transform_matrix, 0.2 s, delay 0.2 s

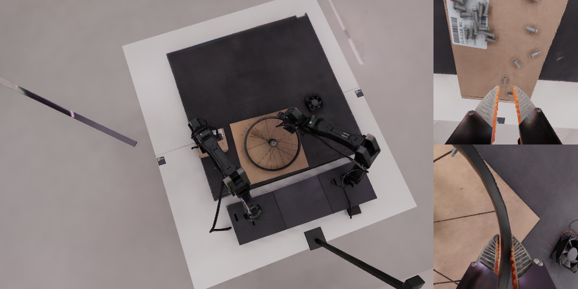R 412 -66 105, 40 1 -92, 60 -75 26, 14. L 430 406 126, 3 1 -100, -100 -4 -3, 18. Camera 196 416 1303, 18 -6 -98, -33 -94 0
right matrix: 0.689 0.604 0.401 0.412 0.657 -0.754 0.006 -0.066 0.305 0.260 -0.916 0.105; gripper: 0.014
left matrix: 0.039 -0.999 0.033 0.430 -0.999 -0.038 0.006 0.406 -0.005 -0.034 -0.999 0.126; gripper: 0.018

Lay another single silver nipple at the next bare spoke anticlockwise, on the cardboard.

right matrix: 0.688 0.606 0.401 0.413 0.657 -0.754 0.012 -0.064 0.309 0.255 -0.916 0.106; gripper: 0.009
left matrix: 0.038 -0.998 0.056 0.434 -0.999 -0.037 0.016 0.407 -0.014 -0.057 -0.998 0.129; gripper: 0.019
